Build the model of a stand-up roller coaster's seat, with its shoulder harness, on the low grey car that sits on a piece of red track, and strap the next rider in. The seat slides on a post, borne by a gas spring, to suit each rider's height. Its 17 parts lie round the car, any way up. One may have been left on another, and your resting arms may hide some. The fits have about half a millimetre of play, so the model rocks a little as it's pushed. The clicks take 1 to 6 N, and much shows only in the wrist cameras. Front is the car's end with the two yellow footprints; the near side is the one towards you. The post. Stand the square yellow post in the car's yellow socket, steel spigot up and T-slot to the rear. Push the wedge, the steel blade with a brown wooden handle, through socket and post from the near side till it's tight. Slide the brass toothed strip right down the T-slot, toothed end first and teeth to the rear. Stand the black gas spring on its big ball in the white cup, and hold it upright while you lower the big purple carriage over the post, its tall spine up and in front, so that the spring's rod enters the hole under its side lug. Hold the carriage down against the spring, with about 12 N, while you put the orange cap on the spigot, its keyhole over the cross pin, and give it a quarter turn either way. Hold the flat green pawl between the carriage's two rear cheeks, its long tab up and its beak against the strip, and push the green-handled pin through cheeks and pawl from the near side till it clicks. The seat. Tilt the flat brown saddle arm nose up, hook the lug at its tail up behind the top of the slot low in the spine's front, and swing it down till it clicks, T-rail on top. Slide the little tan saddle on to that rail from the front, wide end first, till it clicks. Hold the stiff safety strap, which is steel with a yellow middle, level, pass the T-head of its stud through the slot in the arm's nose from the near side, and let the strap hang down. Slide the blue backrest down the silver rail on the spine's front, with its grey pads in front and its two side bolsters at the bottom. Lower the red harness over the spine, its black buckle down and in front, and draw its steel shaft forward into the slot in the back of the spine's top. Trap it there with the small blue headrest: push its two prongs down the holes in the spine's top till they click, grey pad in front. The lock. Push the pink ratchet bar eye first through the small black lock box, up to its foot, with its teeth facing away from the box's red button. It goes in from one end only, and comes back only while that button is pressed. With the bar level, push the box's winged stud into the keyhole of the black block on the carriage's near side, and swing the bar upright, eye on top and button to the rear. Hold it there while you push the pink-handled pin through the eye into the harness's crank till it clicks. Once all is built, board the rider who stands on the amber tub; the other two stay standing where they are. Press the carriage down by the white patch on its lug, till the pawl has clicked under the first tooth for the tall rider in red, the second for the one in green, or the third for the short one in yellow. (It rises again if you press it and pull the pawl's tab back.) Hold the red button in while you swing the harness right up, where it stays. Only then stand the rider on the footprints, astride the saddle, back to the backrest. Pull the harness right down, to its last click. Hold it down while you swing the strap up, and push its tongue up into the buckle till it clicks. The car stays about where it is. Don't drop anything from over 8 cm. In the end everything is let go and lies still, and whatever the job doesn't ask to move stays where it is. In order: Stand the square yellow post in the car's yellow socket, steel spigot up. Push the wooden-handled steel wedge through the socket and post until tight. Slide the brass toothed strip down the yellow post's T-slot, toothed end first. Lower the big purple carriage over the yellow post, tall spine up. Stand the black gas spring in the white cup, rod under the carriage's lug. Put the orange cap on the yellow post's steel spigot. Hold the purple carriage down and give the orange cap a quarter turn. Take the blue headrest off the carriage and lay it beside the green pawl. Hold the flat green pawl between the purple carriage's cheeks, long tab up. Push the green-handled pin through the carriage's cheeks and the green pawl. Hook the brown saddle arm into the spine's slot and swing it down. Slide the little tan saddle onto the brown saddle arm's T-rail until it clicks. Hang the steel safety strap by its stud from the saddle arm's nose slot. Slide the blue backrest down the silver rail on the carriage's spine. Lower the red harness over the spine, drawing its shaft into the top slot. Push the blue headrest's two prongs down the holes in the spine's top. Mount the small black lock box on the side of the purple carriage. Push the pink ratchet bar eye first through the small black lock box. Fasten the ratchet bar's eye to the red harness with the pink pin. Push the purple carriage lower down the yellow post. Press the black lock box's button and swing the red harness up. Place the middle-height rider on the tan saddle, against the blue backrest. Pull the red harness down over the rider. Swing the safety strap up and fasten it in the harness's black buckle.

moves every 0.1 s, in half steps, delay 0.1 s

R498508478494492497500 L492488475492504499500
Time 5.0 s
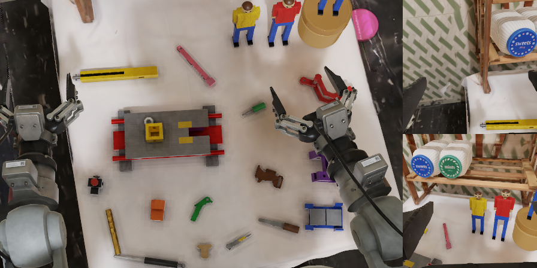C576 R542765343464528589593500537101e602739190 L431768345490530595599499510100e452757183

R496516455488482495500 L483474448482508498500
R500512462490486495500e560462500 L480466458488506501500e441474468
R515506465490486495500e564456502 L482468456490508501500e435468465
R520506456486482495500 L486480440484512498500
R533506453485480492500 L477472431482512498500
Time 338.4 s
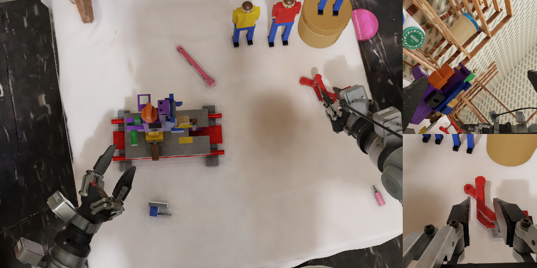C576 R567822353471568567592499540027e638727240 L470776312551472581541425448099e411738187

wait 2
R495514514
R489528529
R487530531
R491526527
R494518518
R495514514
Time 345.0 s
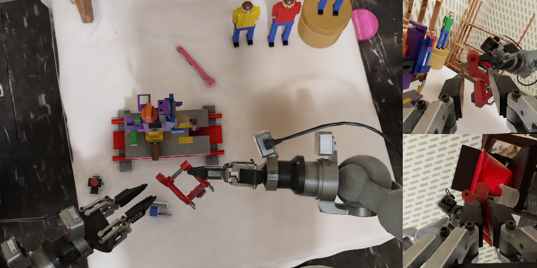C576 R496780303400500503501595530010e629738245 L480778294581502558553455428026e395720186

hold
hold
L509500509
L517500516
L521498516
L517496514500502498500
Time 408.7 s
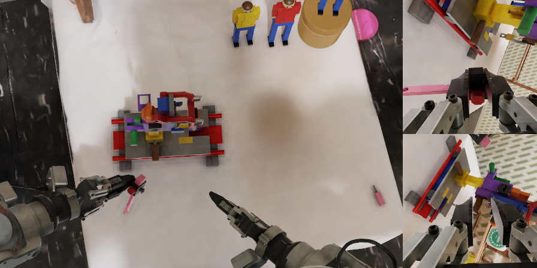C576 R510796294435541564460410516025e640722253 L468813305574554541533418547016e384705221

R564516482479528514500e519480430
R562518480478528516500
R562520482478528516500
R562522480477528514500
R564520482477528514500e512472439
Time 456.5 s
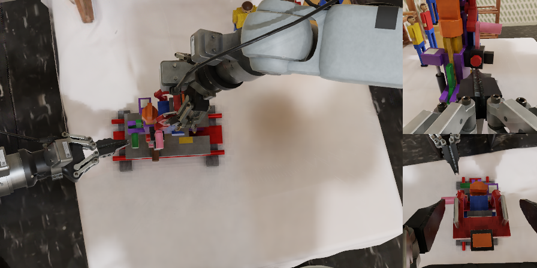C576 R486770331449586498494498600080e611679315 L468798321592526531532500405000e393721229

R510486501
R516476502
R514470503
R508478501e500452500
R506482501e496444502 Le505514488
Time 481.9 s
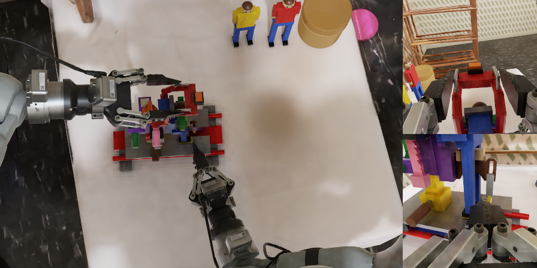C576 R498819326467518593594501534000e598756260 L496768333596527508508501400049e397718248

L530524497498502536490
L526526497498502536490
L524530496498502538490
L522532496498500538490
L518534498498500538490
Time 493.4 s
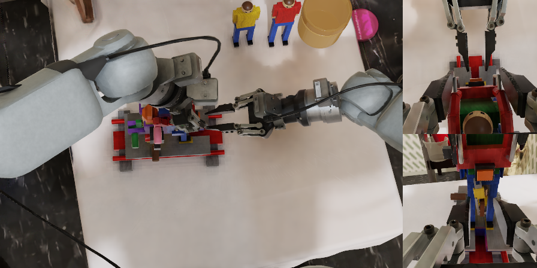C576 R504805332406533496495498600027e623728283 L503792333536593504507502400049e407695276

L492510497
L492510497
L492510497
L492510497
L492510497
L492510497
L492510497
R490504501 L492510497
R482508500500498502500 L492510497
R482506500 L492510497
R486504503 L492510497
R488504503 L492510497
R490504501 L492510497
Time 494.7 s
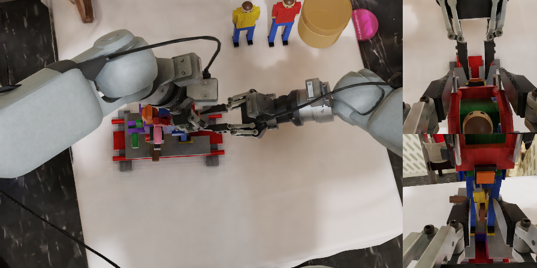C576 R500806332405532494494499600027e620730284 L503792333536593504507502400049e407695276

R492504501 L492510497
R492506503 L492510497
R488504501 L492510497
R488504501 L492510497
R494502501500498500473 L492510497
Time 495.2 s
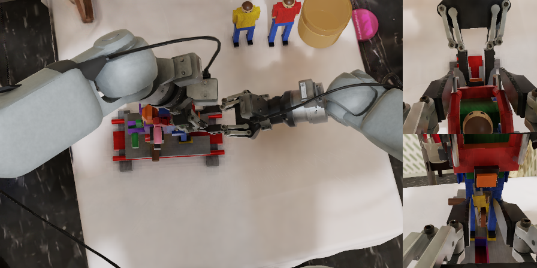C576 R497807332405532494494499600027e618731284 L503792333536593504507502400049e407695276

R498502502500498500473e496508496 L492510497
R502500504500500500482e499506494 L492510497
R502500502500502500489 L492510497
R500502500500500500489 L492510497
R500500500500500500489 L492510497
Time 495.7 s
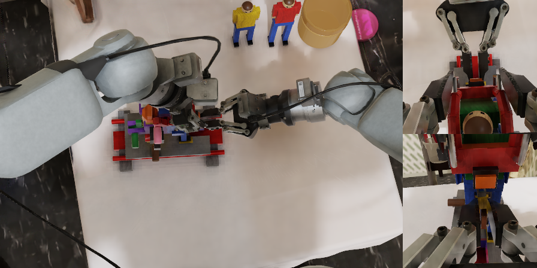C576 R497808332405532494493499600013e617733284 L503792333536593504507502400049e407695276

L492510497
L492510497
L492510497
L492510497
L492510497
L492510497
L492510497
L492510497
L492510497
L492510497
L492510497
L492510497
L492510497
R502500502500500504490 L492510497
R502500502499500506490 L492510497
R502500502 L492510497
R500498502 L492510497
R500494502 L492510497
R500494500 L492510497
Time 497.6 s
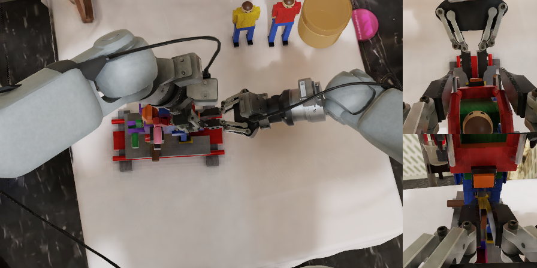C576 R497807333405530494493499600013e617733284 L503792333536593504507502400049e407695276

R500494500502500504490 L492510497
R500494502e497510490 L492510497
R500496502 L492510497
R500496502 L492510497
R500496502500500504490 L492510497
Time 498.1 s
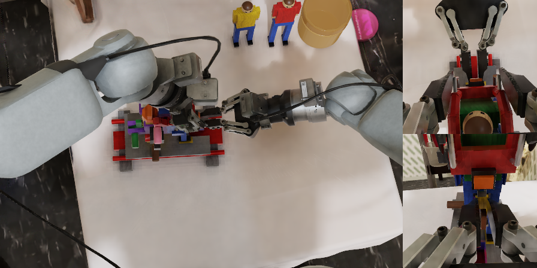C576 R497807333404528494493498600013e617734283 L503792333536593504507502400049e407695276

L492510497
R500500500500500504490 L492510497
L492510497
R500500500500500504490 L492510497
Re491514489 L492510497
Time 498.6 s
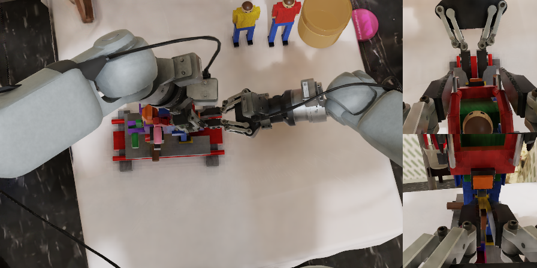C576 R497807333404526494493498600013e616735282 L503792333536593504507502400049e407695276

R500500500500500504490e491516487 L492510497
L492510497
R502498500500500504490 L492510497
L492510497
R502500500500500504490 L492510497
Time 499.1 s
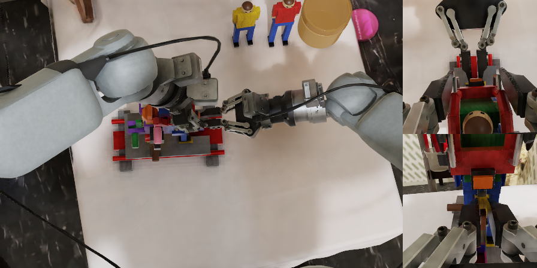C576 R497807333403524494493498600013e615737281 L503792333536593504507502400049e407695276

L492510497
R502500500500500504490 L492510497
Re489516487 L492510497
R502498502e491516485 L492510497
L490510497
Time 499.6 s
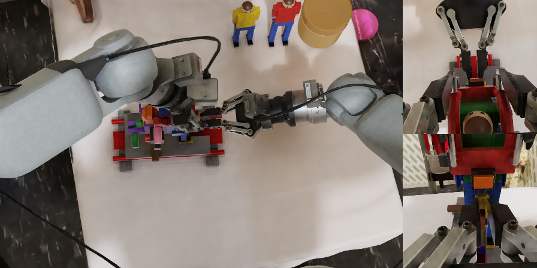C576 R497806333403522494493499600012e614738280 L503792333536593504507502400049e407695276

R500496500 L490510497
R500494500 L492510497
R500494500 L492510497
R500496500 L490510497
L490510497
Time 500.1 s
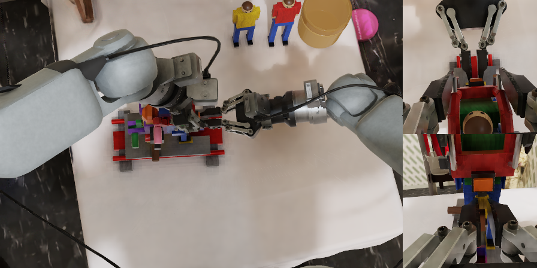C576 R497806333403522494493499600012e614739279 L503792333536593504507502400049e407695276

L492510497
L492510497
L490510497
L490510497
L492510497
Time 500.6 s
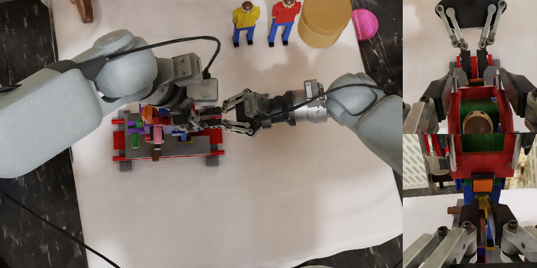C576 R497806333403522494493498600012e614739279 L503792333536593504507502400049e407695276

L492510497
L490510497
L490510497
L492510497
L492510497
R500496500500500496490 L490510497
R500492500501500494490 L490510497
R498488502 L492510497
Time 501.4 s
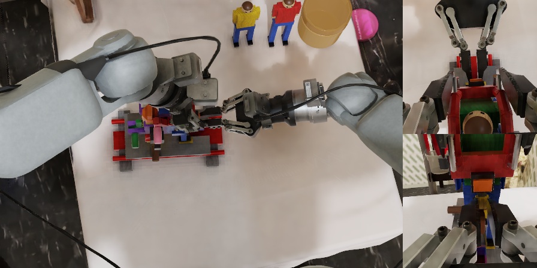C576 R497805333403524494493499600012e614739279 L503792333536593504507502400049e407695276

R496486502 L492510497
R496488504502500502490 L492510497
R496486504 L492510497
R495486506 L492510497
R493484507 L492510497
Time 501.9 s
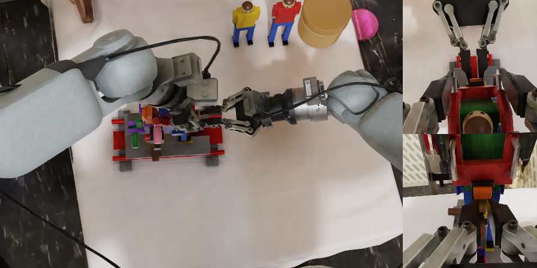C576 R497804333403524493493498600012e616738278 L503792333536593504507502400049e407695276

R493486507e497506494 L492510497
R493488507e497506494 L492510497
R493488507 L492510497
R493488505 L492510497
R493488505 L492510497
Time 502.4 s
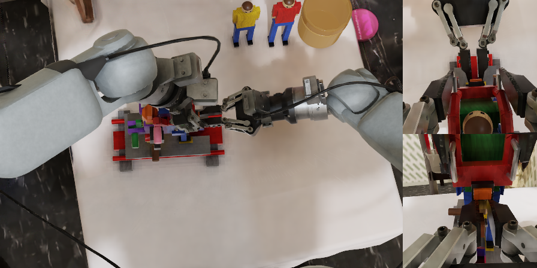C576 R497803333403525494493499600012e616738278 L503792334536593504507502400049e407695276

R493488505 L492510497
R495488506 L492510497
R495490506 L492510495
R496490504 L492510495
R496490504 L492510495
R496492504 L492510495
R498492502 L492510495
R498492502 L492510495
R498494502 L492510495
R498494502 L492512495
R498494502 L492512495
R498496502 L492510495
R498496502 L492510495
R498496502 L492512495
R498496502 L492512495
R498496502 L492512495
L493512493
L493512493
R500502498 L492512495
R502508496 L492512495
R505512494500500498490 L493512493
R507516493 L493512493
R509520491498500496490 L493512493
R511524489497500494490 L493512493
R511522489497500494490 L492512495
R509522489 L492512495
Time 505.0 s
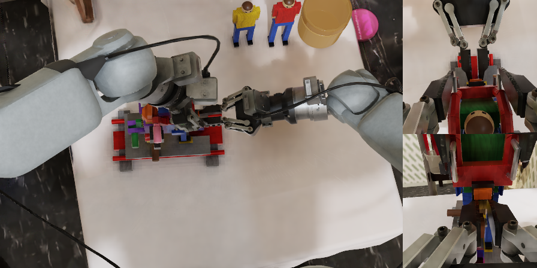C576 R497803333403524494493498600012e616738278 L503792334536593504507502400049e407695276

R509522489 L493512493
R509522489 L493512493
R509522489 L492512495
R509522489 L492512495
R509520491 L493512493
R509518491 L492512495
R509518491 L492512495
R507516493 L492512495
R507514495 L492512495
R505512494 L492510495
R504510496 L492510495
R504508496 L492510497
R504508498 L492510497
R504506498 L492510497
R504506498 L492510497
R502504498 L492510497
R502504498 L492510497
R502504498 L492510497
L492510497
L492510497
L492510497
L492510497
L492510497
L492510497
L492510497
R500500502500500502490 L492510497
R498496504 L492510497
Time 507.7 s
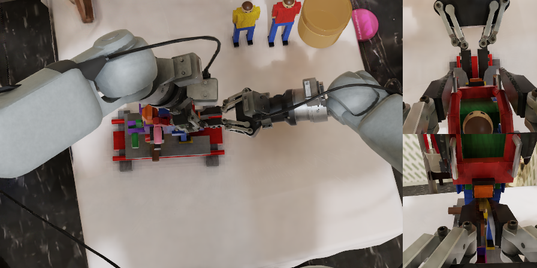C576 R497804332403525494493499600012e616738277 L503792333536593504507502400049e407695276

R495494506502500502490 L492510497
R495490506 L492510497
R493488507 L492510497
R493484507502500504490 L492510497
R493482507 L492510497
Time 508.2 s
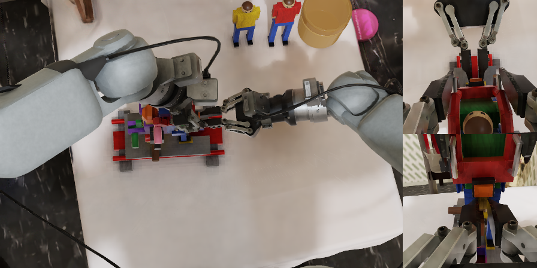C576 R497804332403525494493499600012e616738277 L503792333536593504507502400049e407695276

R491480509 L492508497
R491476511 L492510497
R489474511504500504490 L492510497
R491476511503500506490e497506494 L492508497
R491478509503502506490e495508493 L492508497
